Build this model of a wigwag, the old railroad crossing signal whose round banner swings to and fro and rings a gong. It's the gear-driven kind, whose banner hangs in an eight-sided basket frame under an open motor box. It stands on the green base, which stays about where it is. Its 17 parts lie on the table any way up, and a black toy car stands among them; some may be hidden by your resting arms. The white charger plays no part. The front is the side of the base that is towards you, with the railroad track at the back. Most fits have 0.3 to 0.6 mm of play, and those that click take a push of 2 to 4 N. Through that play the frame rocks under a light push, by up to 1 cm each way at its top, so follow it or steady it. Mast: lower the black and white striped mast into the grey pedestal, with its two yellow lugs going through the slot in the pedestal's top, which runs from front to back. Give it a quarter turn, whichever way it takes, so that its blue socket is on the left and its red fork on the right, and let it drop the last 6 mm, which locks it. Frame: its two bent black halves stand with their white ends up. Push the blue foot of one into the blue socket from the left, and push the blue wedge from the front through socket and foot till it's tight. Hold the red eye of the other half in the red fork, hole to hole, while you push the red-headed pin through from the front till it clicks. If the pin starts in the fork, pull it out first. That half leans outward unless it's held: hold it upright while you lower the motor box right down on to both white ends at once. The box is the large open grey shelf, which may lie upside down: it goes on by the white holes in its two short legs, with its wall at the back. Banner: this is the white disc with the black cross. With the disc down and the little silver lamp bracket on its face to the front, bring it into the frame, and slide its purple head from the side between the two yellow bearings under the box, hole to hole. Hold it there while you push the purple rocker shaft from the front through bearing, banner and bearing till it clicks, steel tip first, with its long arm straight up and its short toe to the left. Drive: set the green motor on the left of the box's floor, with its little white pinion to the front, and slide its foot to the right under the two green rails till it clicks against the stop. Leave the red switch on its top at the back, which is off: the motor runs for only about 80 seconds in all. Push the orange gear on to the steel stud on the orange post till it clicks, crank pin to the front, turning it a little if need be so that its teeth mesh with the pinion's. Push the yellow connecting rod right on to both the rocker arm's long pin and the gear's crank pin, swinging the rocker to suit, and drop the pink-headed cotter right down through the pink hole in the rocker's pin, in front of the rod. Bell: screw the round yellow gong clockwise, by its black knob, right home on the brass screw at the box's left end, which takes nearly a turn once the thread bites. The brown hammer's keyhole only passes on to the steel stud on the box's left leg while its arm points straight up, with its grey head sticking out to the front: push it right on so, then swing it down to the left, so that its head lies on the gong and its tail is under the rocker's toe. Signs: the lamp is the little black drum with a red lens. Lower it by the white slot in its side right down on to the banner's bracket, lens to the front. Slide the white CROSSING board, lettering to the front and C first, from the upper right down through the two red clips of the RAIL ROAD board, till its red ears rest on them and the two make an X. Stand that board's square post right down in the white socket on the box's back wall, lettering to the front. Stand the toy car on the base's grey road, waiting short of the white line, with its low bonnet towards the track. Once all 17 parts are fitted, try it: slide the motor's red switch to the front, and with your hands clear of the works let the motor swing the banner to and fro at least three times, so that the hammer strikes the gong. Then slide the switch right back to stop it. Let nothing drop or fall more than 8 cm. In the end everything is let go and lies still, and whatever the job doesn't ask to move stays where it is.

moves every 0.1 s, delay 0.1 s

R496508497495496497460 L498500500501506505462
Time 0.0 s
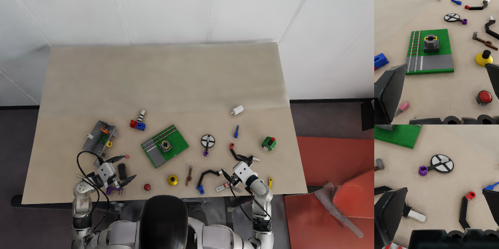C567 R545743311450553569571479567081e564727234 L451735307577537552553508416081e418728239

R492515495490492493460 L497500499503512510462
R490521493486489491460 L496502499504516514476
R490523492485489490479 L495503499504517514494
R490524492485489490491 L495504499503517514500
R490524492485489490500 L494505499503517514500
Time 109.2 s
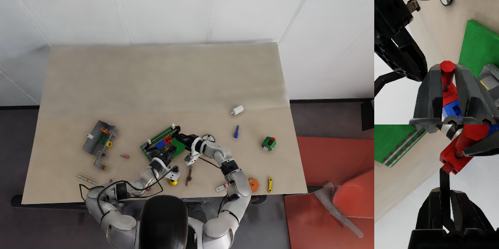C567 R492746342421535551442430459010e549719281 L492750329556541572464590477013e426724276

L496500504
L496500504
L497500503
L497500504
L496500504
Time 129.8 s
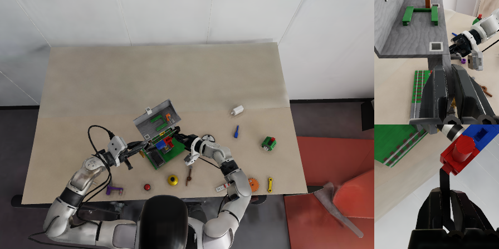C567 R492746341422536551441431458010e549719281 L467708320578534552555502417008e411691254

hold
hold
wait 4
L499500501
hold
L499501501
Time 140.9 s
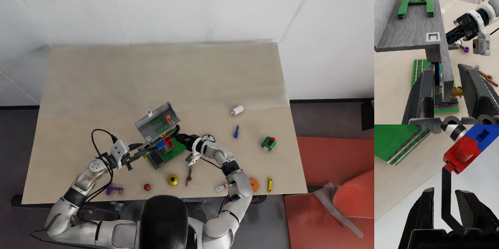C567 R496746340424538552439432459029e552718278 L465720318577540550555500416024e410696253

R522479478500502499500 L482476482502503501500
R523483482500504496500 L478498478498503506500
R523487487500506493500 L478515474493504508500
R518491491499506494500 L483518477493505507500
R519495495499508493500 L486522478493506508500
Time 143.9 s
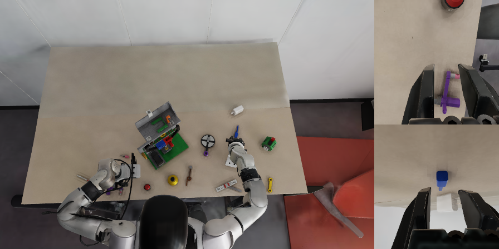C567 R561764344517571569404498526029e561715272 L444757293516598487503486401024e415700263

L478515486493506523500e496515521
L483515482491503515500e493522514
L486513485492503515500e494528516
L488508493494503515500e495528520
L488505499496504517500e498527524
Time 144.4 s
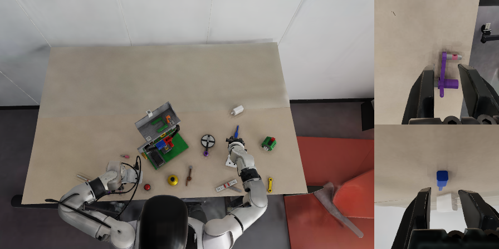C567 R561763344517571569403499526029e561715272 L437760290492598484497483401024e417695268

L488506500496504519500e500527529
L489506501495505521500e503526534
L490506501495505523500e507525539
L493506502495503521500e508523540
L498506502494500517500e508523540
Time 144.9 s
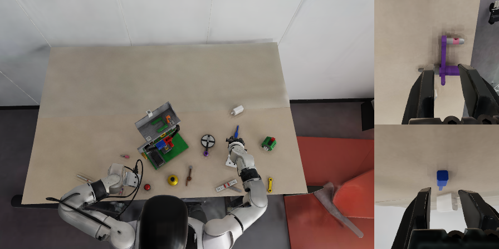C567 R561763344517571569403499526029e561715272 L432760290479597487490485402024e417695268

L499506502494499517500e508523540
L500506503494499516500e508522540
L501505504494499516500e508522541
L502505505495499515500e508522541
L502505505495499515500e508522541
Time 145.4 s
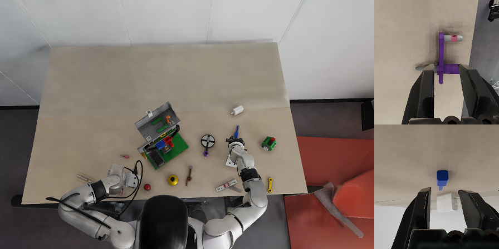C567 R561763344517571569403499526029e561715272 L431760289478597487490484402024e417695268

L503505505495499515500e508522541
L503505506495499515500e508522541
L503505506495500515500e509522541
L503505506495500515500e509522541
L503505506495500515500e509522541
L503505506495500515500e509522541
L503505506495500515500e509522542
L503505506495500515500e509522541
L503505506495500515500e509522541
L503505506495500515500e509522542
L503505506495500515500e509522541
L504505506495500515500e509522542
L504505506495500515500e509522542
L504505506495500515500e509522542
L503505506495500515500e509522542
L503505506495500515500e509522542
L504505506495500515500e509522542
L504505506495500515500e509522542
L503505506495500515500e509522542
R498497497502502507500 L500500500500500500500
R495493494504503515500
R493489492506505522500
R493485494507505524500
R493484495507505524500
R493484496507506523500
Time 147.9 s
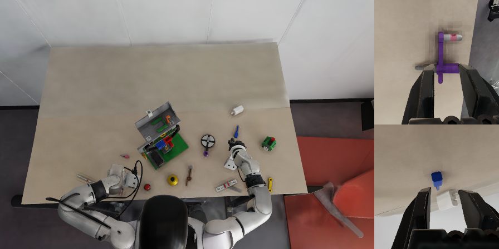C567 R559761340503569572409472531029e565715266 L431760289477596487490484402024e417695267

R495484496507506523500
R496484496507507524500
R498484496507507523500
R498484497507507523500
R499483497507507523500
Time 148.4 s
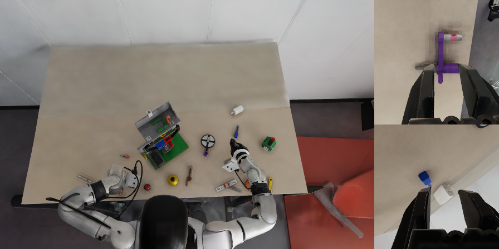C567 R556758338490562578424445534029e567716260 L431760289477596487490484402024e417695267

R500484497507508523500
R501484498506508523500
R501484498506508523500
R501485498506509523500
R502486498506509523500
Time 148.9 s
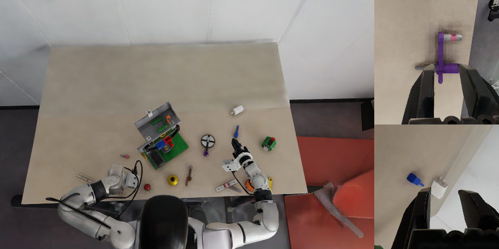C567 R555753336480549585453419536029e568718254 L431760289477596487490484402024e417695267

R502486499506509523500
R503486499506510522500
R504488499505510522500
R505488499505510522500
R507489500504511522500
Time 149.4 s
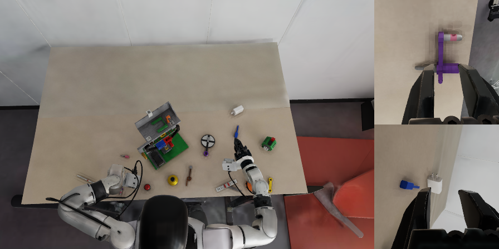C567 R555749336478536591483407533029e568721250 L431760289477596487490484402024e417695267

R507491500503511522500
R507492500503511522500
R508493500503511522500
R509495500502512521500
R509496501502512521500
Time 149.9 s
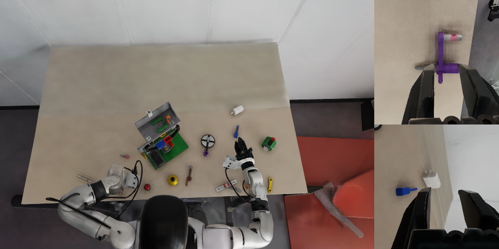C567 R556747336484526595518406528029e565726247 L431760289477596487490484402024e417695267

R509498501501512521500
R509499501501512521500
R508500501500513521500
R507502500499513521500
R507504500499513520500
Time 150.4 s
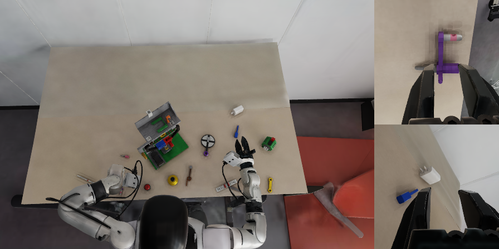C567 R558746338495520598554418519029e561732247 L431760289477596487490484402024e417695267

R507505501498512520500
R507506501498512520500
R506506502498512520500
R504507502498513520500
R504508503497513519500
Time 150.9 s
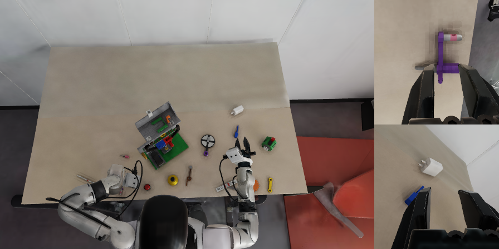C567 R560749339506522597576436510029e556736248 L431760289477596487490484402024e417695267

R503509503497512519500
R503511502496512519500
R502513502496512520500
R502514502495512519500
R500516503495511519500
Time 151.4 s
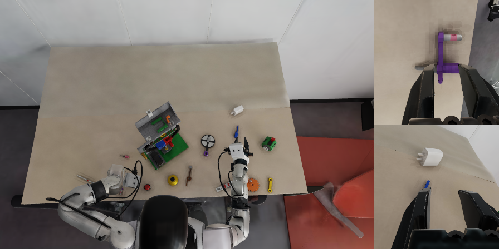C567 R561753342518530594593464494029e550740252 L431760289477596487490484402024e417695267

R500519502494511519500
R497520502493511518500
R496518502494510516500
R496515501495507513500
R495512500496505510500
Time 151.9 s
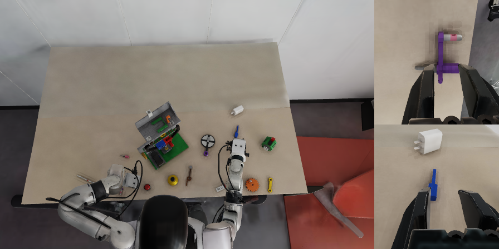C567 R560760344523543587597489480029e544742257 L431760289477596487490484402024e417695267

R495510500496503507500
R493509501497503507500
R493508501497503506500
R493508501498503507500
R494507501498502506500
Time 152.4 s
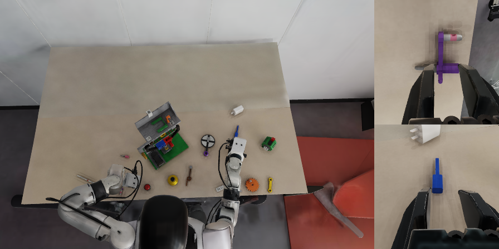C567 R559764344524549584597498474029e541742260 L431760289477596487490484402024e417695267

R494504501499500504500
R495501501
R495500500
R495499501
R495499501
R495499500
R496499500
R496499500
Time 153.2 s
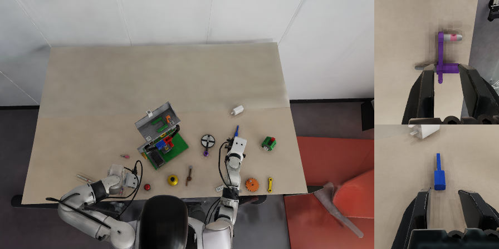C567 R558764345522550583596501473029e541742260 L431760289477596487490484402024e417695267

R498501500
hold
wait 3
R501503502
R501504504
R501503506
